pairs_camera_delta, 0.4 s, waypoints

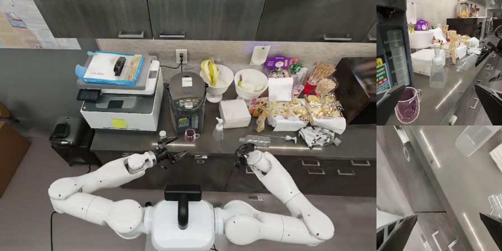R 289 172 1268, -19 3 98, 45 -88 11, 78. L -42 106 1178, 83 -34 44, 54 69 -48, 86. Camera 1209, -1 -57 -82

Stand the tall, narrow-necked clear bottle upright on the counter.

R: position x=+69 y=-86 z=+5 rotation rx=-11.8 ry=+16.2 rz=-21.5 grip=+1 | L: position x=+0 y=+0 z=+0 rotation rx=+0.0 ry=+0.0 rz=-0.1 grip=+1
